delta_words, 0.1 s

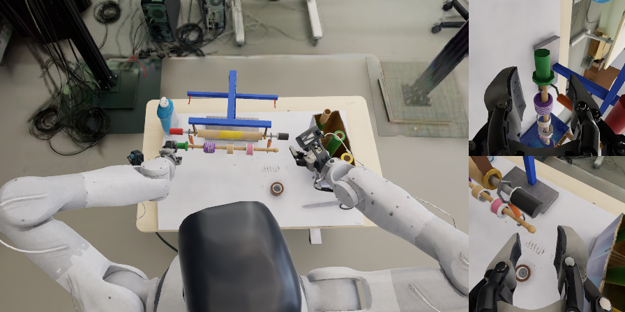R 206 942 443, -51 47 72, 82 0 58, 39. L -200 1018 463, 4 70 71, 3 -71 70, 50. Camera 1213, 1 92 40, 100 -1 0

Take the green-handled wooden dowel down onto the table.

R right 0 tipaway 0 close 1 L right 1 down 6 away 3 close 1
